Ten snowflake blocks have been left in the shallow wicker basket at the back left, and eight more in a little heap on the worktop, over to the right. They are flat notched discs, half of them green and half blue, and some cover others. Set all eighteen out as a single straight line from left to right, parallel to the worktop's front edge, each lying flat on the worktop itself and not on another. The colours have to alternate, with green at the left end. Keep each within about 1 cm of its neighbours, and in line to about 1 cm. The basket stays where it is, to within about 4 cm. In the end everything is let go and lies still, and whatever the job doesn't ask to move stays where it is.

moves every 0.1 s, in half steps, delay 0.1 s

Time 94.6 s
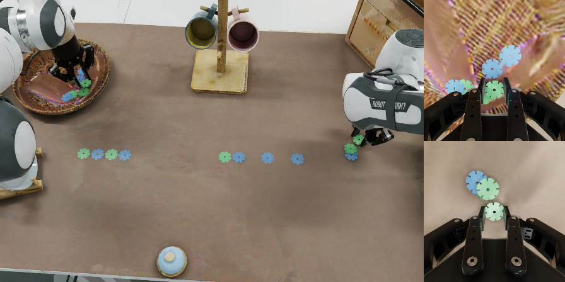C559 R593714381501600500452501588032e598591277 L404710433505600500573497568032e409614317

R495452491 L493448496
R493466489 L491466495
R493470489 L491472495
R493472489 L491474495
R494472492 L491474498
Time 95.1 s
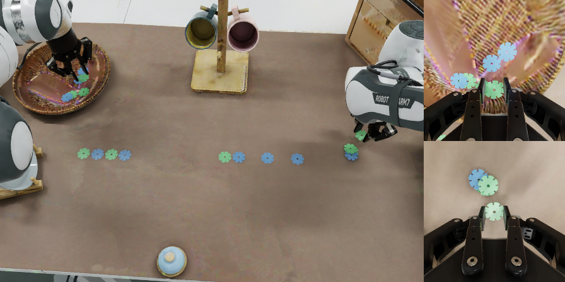C559 R593711380500600499453501588032e598590275 L404707432505600499573498568032e409612316

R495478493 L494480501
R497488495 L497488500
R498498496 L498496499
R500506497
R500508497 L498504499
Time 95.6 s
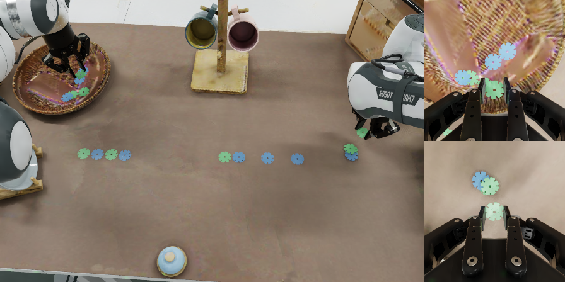C559 R593708380500600499452500588032e598589273 L404704432505600498572498569032e409612316

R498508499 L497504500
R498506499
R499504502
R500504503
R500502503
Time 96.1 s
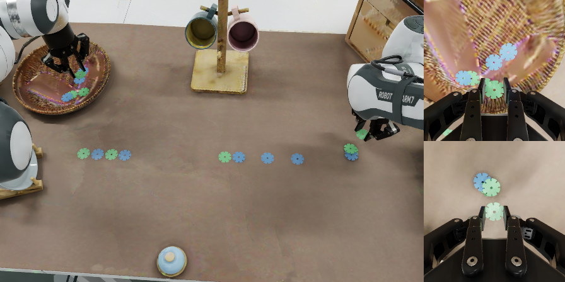C559 R592708379500600499452501588032e597589273 L403705432504600498572498569032e409611315

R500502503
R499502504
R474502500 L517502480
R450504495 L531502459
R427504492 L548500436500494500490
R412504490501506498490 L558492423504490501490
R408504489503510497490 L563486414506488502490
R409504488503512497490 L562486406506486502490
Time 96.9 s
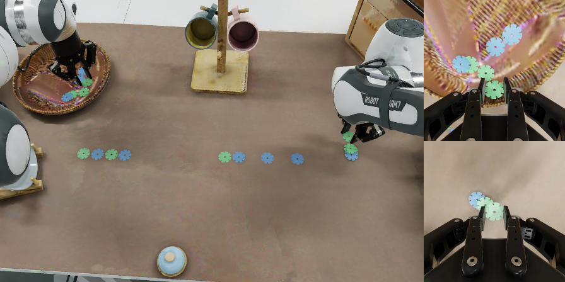C559 R578709377499600498452501588032e595589273 L412706423504600496569500572032e411606309

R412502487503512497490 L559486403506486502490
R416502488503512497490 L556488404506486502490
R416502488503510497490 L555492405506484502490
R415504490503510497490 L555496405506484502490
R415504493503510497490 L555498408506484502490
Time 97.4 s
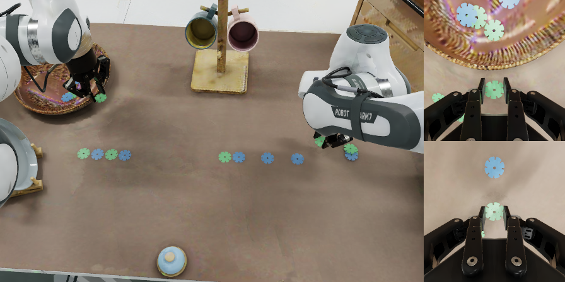C559 R563709374499600498456501590032e592589273 L422706409503600496563501578032e414597299

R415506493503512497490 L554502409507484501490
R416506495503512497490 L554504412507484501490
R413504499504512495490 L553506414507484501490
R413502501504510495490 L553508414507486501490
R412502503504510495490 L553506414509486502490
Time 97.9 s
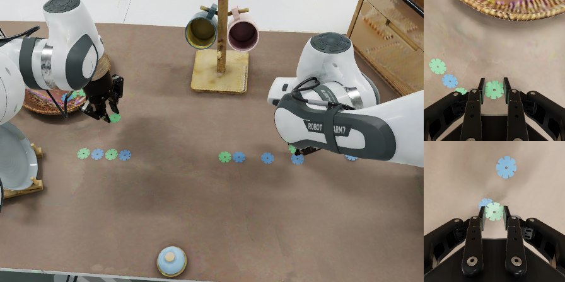C559 R544710369498600498461501592032e588590273 L435709392502600496554502584032e416591287

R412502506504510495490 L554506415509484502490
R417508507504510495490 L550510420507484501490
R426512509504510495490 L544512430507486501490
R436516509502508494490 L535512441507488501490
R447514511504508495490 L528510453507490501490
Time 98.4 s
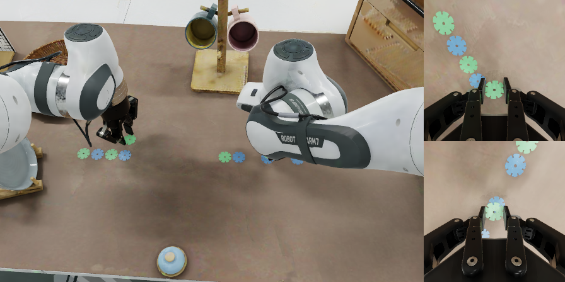C559 R530712367498600499465501594032e584591276 L444712378500600496547503588032e417588280

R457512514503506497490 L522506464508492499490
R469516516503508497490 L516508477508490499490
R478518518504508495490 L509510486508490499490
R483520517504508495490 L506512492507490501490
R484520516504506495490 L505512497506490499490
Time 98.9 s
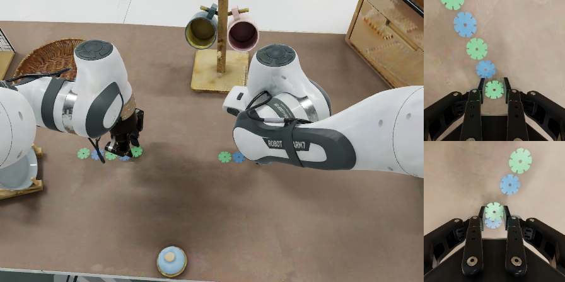C559 R525715366498600498468501595032e582593279 L446716373499600497542503591032e417588278

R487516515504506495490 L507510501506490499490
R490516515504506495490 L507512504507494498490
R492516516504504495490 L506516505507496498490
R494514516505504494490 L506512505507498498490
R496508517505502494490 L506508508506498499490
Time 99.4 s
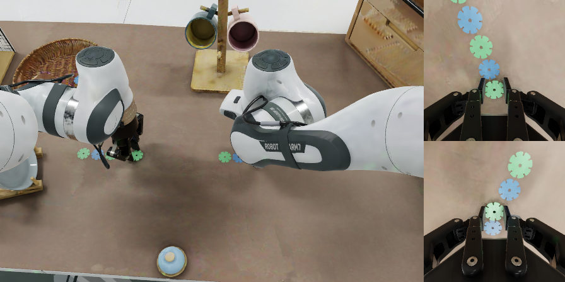C559 R524718366498600498469502595032e582594280 L446718372499600497539503592032e417588278

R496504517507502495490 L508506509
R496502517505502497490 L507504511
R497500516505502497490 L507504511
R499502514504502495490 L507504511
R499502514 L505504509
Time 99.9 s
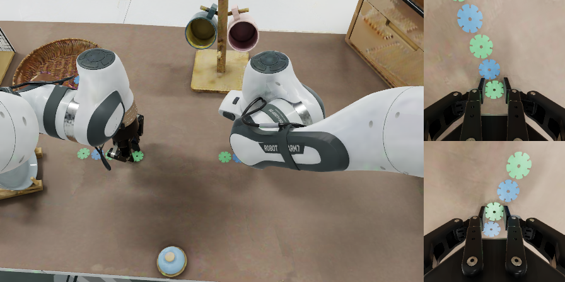C559 R523718367499600499469501595032e581595281 L447718372500600499539501592032e417588278

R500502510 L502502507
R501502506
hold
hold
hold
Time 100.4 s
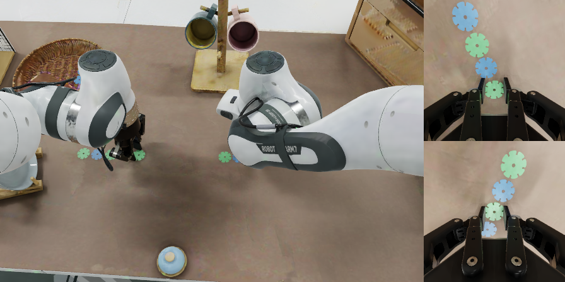C559 R523718369500600500470500595032e581595282 L447718373500600500538500592032e418588278

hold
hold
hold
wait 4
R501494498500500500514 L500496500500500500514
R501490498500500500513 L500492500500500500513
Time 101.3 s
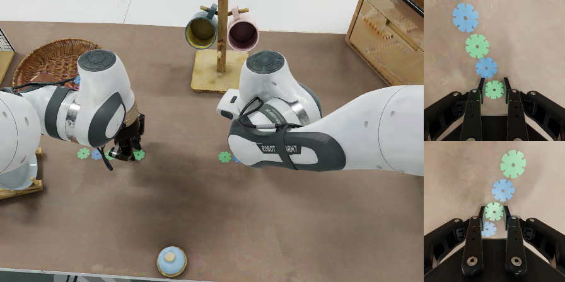C559 R523718369500600500470500595032e581595282 L447718373500600500538500592032e417588278

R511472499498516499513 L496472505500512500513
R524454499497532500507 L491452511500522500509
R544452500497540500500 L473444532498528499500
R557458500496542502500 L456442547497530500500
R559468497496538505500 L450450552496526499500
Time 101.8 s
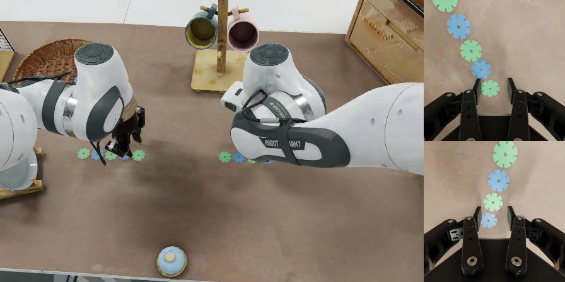C559 R529713371501600499488501599044e582594280 L444712379500600502549498587044e417588278

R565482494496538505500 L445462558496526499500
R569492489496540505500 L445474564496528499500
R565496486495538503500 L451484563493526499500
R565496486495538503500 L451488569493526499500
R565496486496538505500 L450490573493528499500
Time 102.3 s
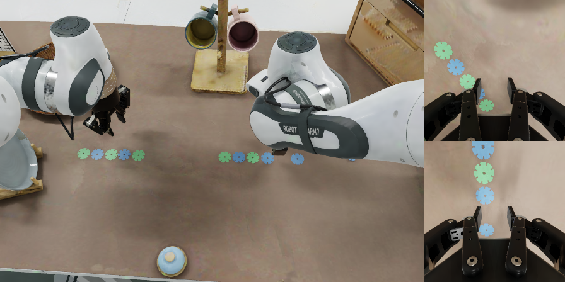C559 R541712373500600498511502599044e585592277 L433707391499600503561498579044e415589282

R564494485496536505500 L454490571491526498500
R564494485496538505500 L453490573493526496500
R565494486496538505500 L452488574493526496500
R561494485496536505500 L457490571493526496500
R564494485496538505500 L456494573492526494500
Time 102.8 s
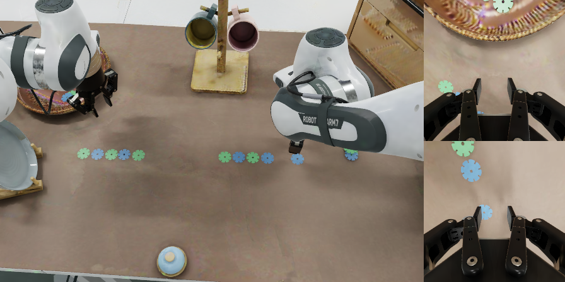C559 R553711374499600496533504594044e588591276 L422704404497600503572500569044e414593291

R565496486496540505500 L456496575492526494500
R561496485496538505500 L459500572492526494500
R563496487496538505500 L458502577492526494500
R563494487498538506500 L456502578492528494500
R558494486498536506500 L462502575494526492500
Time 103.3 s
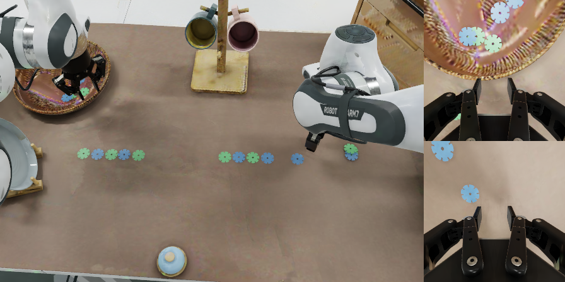C559 R565712375498600495554505584044e591590275 L412704417496600502582502558044e413599301

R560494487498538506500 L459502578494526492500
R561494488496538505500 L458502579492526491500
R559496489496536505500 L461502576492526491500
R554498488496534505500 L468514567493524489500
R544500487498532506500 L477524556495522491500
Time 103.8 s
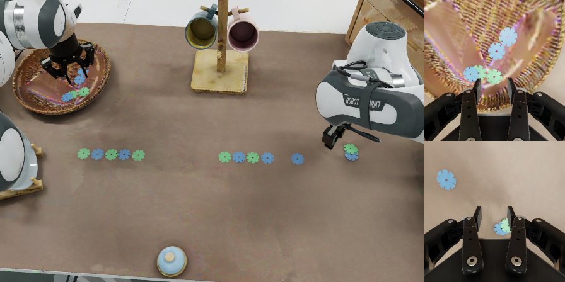C559 R577711376496600495571506570044e593590275 L402704429496600502589503546044e410607311

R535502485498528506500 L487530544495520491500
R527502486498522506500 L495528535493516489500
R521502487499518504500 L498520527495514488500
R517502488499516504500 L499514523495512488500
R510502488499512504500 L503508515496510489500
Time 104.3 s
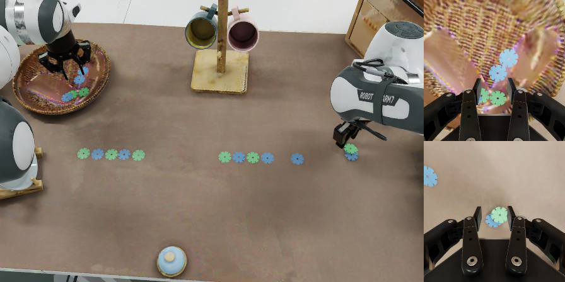C559 R583712376495600494578507562044e594590275 L399709435495600501592504539044e409613317

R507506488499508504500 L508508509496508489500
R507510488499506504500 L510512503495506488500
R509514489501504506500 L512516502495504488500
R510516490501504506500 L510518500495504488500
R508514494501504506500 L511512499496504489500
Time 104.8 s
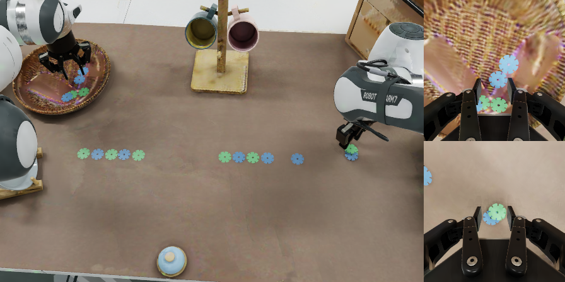C559 R585713375495600493580508560044e595590275 L398712436495600501593504538044e408616319

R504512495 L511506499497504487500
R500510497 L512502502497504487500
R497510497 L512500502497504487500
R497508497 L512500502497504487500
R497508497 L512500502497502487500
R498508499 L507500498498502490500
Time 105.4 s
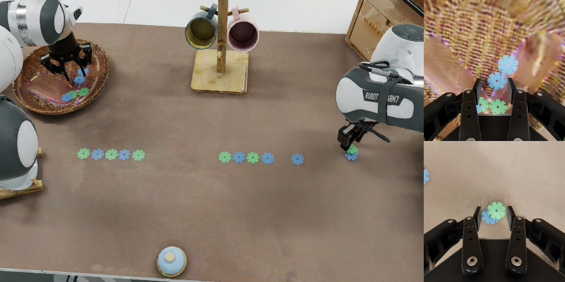C559 R585714375494600493581509558044e595590275 L399713436499600500593501537044e408616319

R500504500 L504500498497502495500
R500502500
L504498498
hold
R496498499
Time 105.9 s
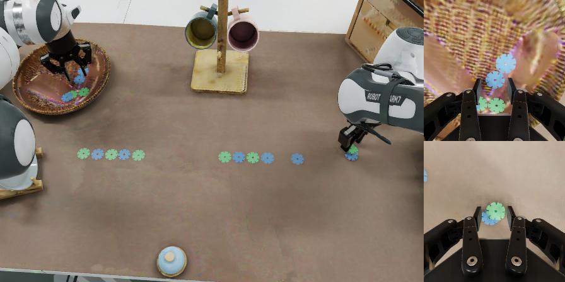C559 R585714375493600494581509559044e595590275 L400712436501600499593500536044e407617320

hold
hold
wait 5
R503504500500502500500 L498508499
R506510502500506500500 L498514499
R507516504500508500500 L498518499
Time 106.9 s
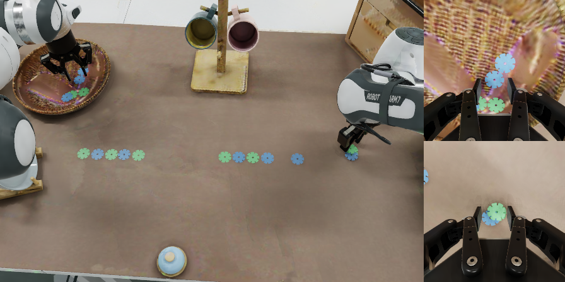C559 R585715375493600494581509558044e595590275 L400713436501600499593500536044e407617320

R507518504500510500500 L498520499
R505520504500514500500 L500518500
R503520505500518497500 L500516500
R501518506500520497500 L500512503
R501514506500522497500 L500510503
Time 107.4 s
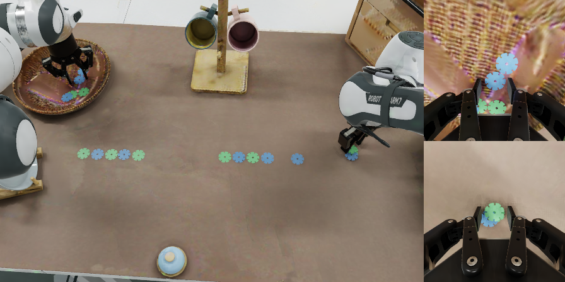C559 R586717375492600495584509553044e596590276 L400716435501600497593500536044e407618321

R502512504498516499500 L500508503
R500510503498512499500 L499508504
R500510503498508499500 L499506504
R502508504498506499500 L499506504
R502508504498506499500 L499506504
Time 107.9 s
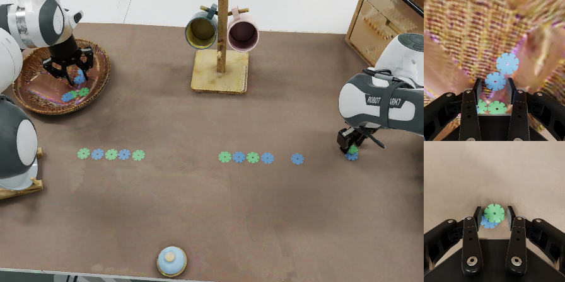C559 R586717375492600495586509549044e596590276 L399716435501600497593500536044e407618321

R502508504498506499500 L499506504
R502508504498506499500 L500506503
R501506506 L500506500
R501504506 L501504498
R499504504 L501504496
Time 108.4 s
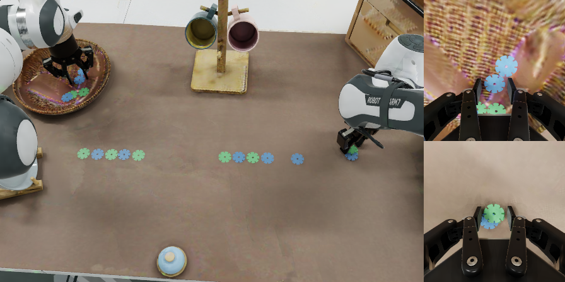C559 R586718375492600495588509547044e596590276 L399716436500600499593500536044e407618321

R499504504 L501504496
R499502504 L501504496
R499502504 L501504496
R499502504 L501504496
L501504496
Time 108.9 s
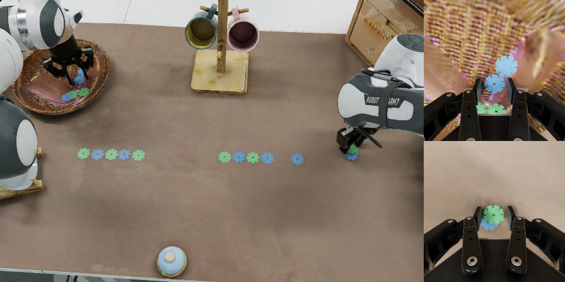C559 R586718375492600495588509547044e595591277 L399716436500600500593500536044e407618320

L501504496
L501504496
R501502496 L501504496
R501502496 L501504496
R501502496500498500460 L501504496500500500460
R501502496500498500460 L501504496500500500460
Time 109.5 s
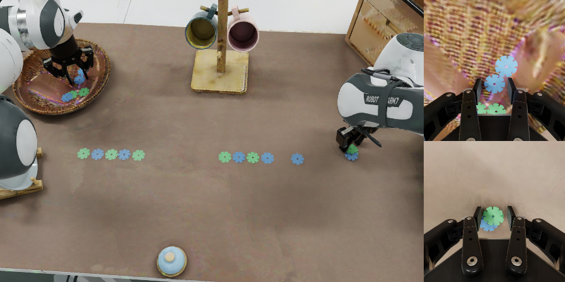C559 R586718376492600495588509547043e595591277 L399716436500600500593500536044e407618320

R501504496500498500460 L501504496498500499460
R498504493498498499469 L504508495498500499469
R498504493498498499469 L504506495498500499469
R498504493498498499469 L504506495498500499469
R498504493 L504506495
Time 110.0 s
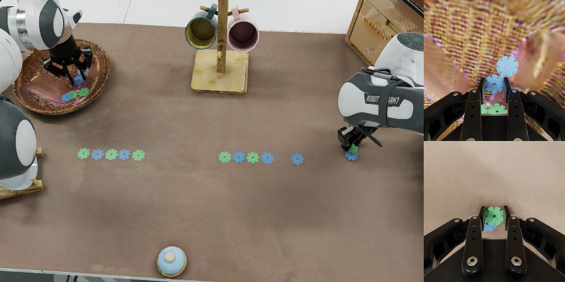C559 R586718376493600495588509547031e595590276 L399716436500600501593500536032e407617319

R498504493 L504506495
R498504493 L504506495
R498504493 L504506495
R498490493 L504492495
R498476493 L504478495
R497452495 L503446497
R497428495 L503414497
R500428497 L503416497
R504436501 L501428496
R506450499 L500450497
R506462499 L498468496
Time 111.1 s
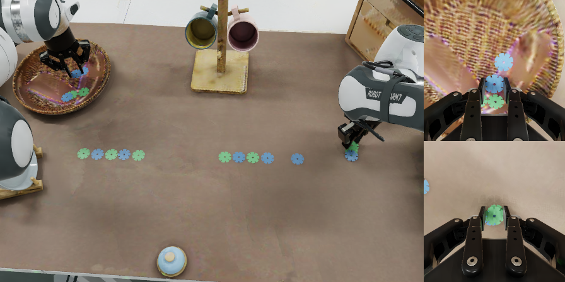C559 R585713375493600494587509548031e595590275 L400708436500600502593499536032e407615318

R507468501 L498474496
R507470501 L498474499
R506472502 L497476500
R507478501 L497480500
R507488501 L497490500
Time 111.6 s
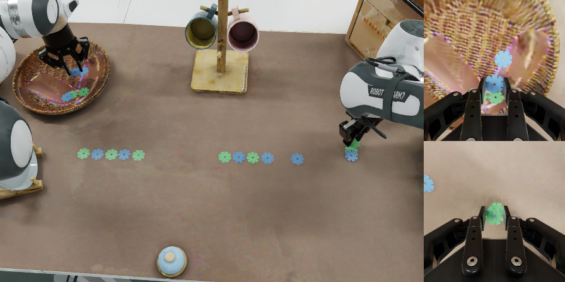C559 R585709375493600495587509548031e595589273 L400705436500600500593500536032e407615318

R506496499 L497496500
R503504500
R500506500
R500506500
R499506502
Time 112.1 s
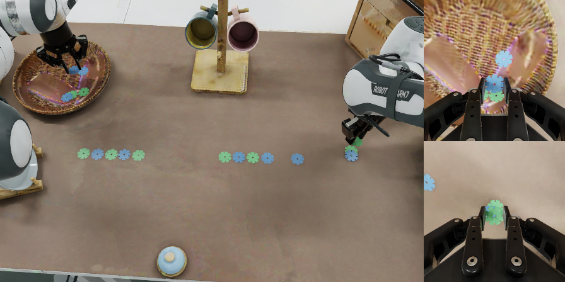C559 R586708375493600495588509547031e595588272 L399705436500600500593500536032e407615318

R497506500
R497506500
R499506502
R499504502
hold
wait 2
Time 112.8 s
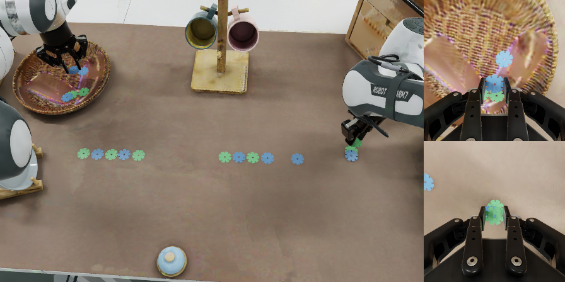C559 R586709375493600494588509547031e595589272 L399705436500600500593500536032e408614317

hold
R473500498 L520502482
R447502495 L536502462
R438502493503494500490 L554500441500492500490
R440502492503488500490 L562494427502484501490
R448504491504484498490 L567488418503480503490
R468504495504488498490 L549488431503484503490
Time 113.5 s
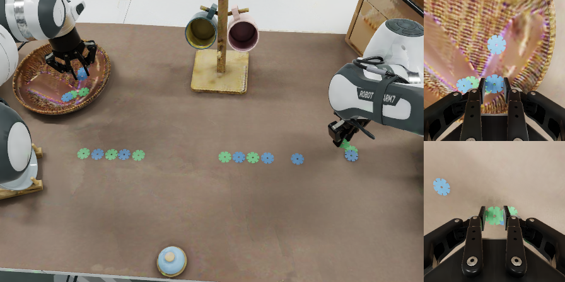C559 R575709374493600494585509552031e593589272 L410706428501600497591500543032e410609313

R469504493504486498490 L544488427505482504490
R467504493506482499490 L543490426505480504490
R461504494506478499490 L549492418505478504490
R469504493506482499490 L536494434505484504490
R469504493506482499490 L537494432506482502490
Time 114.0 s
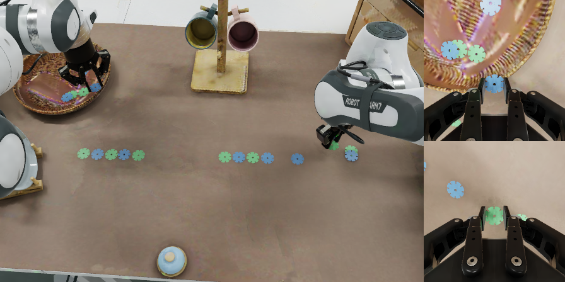C559 R569709373495600495580507559031e592589272 L420705416502600497585500553032e413601304

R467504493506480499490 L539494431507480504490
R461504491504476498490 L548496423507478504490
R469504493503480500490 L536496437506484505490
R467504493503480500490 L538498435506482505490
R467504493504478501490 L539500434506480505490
